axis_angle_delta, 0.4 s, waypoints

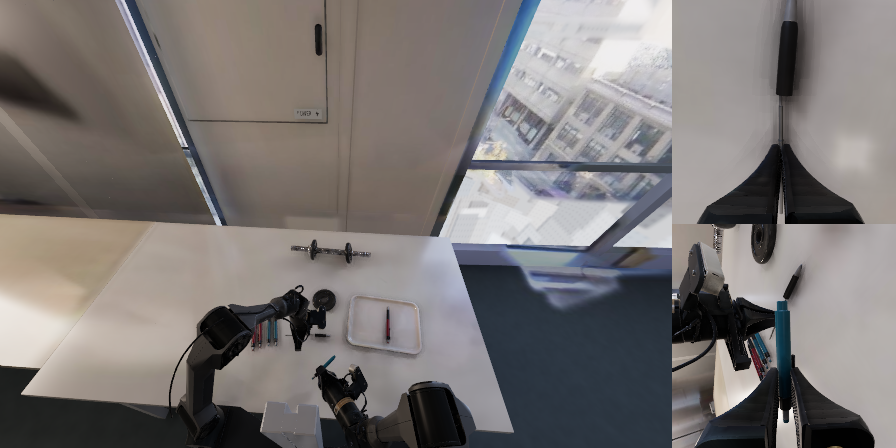R 136 7 80, 71 51 -48, -33 -37 -87, 9. L 272 95 14, -2 1 -100, -100 -9 2, 2. Camera -100 -42 952, 71 4 -71, 6 -100 1

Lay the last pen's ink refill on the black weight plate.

right position: 0.0 0.0 0.0; rotation: 0.64 0.70 0.33 0.5; gripper: 0.0
left position: -0.4 1.3 0.1; rotation: 0.03 0.28 -0.96 0.6; gripper: 0.0
